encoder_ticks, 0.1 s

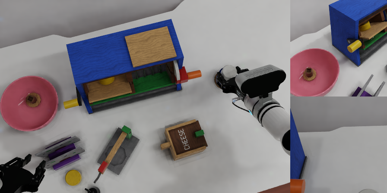R joints 38 84 3 87 -19 -52 -54, 430 -251 61, 74 0 -67, 0 -100 0, 49. L joints -11 -48 -36 -101 41 -11 74, 333 270 166, 50 -44 -74, -65 -76 2, 31. Camera 179 64 947, 28 -9 -96, -30 -95 0
2479,3007,2086,3035,1828,1458,1429,49,1920,1499,1643,893,2509,1920,2885,31

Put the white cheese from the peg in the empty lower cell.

2479,3007,2086,3036,1830,1457,1428,27,1920,1499,1643,893,2509,1920,2885,31
